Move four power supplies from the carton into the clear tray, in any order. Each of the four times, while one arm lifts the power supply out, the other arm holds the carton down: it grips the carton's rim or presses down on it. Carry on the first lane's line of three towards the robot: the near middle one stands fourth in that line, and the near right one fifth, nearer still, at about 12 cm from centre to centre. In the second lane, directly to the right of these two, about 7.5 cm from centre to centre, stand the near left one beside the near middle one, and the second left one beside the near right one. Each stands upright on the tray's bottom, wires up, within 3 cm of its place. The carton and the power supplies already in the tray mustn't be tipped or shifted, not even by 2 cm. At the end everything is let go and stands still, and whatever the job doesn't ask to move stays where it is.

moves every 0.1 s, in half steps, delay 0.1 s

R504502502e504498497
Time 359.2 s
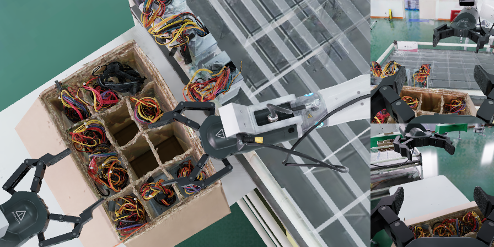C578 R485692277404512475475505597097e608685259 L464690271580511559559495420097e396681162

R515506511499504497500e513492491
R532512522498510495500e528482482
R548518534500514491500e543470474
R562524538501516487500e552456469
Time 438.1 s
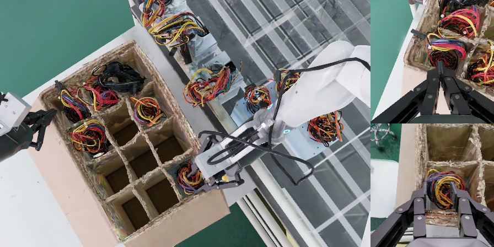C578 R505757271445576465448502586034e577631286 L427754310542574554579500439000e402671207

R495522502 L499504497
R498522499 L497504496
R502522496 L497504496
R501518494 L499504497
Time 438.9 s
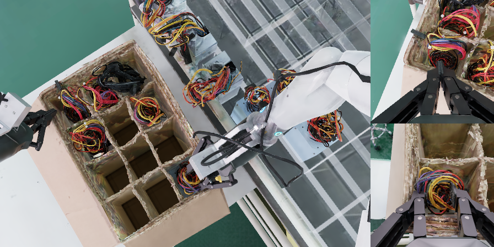C578 R502762272444576465449502586033e576635288 L427754310542574554579500439000e402671207

R507506490501498498467 L499504497
R506502496501500498478 L499504497
R508502497499500497480 L499504497
R508504497498500499480 L499504497
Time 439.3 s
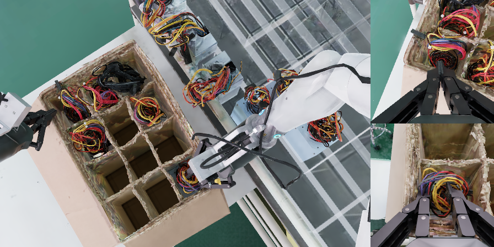C578 R502762271444576466449501586022e576636288 L427754310542574554579500439000e402671207

R508504497498500499480 L497504496
R507504494 L497504496
R506504496 L499504497
R506504496 L499504497
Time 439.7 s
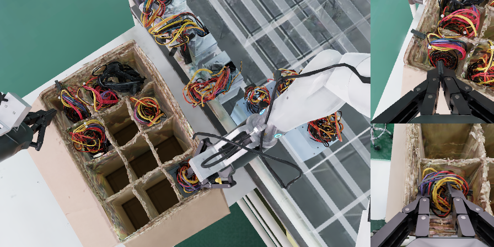C578 R503762271444576465449501586022e576635288 L427754310542574554579500439000e402671207

R506504496 L499504497
R506504496 L499504497
R506504496 L497504496
R506502496 L497504496
R506502496 L499504497
R506502496 L499504497
R504500495 L499504497
R503496495 L497504496
R501490494 L497504496
R498486495 L499504497
R494480493499498502490 L499504497
R489474490 L499504497
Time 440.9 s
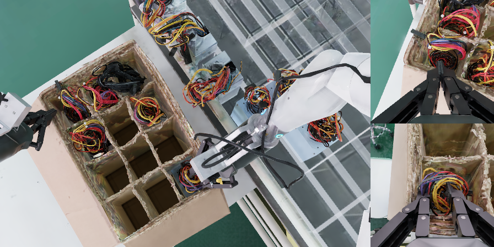C578 R504762271445577466449502586021e576634287 L427754310542574554579500439000e402671207

R488468488497498505490 L497504496
R488464488 L497504496
R487460490 L499504497
R487458490 L499504497
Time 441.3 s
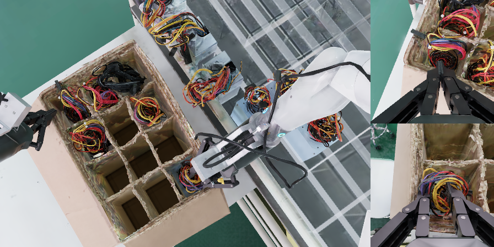C578 R504758271445576466449501586021e577631286 L427754310542574554579500439000e402671207

R489452490 L499504497
R489448490 L497504496
R489440490 L497504496
R489436490 L499504497
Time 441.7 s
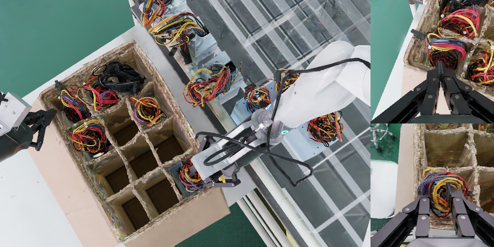C578 R504750271445576466449502586021e578624284 L427754310542574554579500439000e402671207

R489428490497498505490 L499504497
R489422490497498505490 L499504497
R489416490496500505490 L499504497
R491412491496498505490 L497504496
